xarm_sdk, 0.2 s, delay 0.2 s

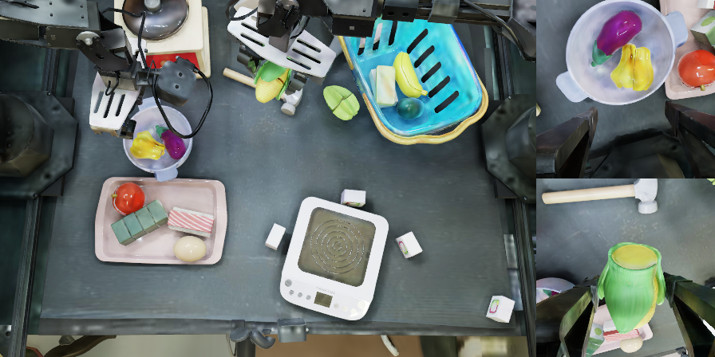R 64 15 153, -2 5 -100, -47 -88 -4, 48. L 13 239 122, -16 -3 -99, -98 14 15, 58. Camera -273 27 848, 25 -1 -97, 1 -100 1
right.set_servo_cartesian([64.0, 14.8, 152.6, -177.9, 2.5, -28.2])
right.set_gripper_position(670)
left.set_servo_cartesian([13.3, 239.3, 121.8, 171.4, -2.9, -98.0])
left.set_gripper_position(812)

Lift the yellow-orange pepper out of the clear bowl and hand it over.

right.set_servo_cartesian([88.8, -37.4, 169.7, -176.8, 1.0, -28.0])
right.set_gripper_position(583)
left.set_servo_cartesian([15.9, 232.9, 110.6, 166.8, 1.7, -94.2])
left.set_gripper_position(831)
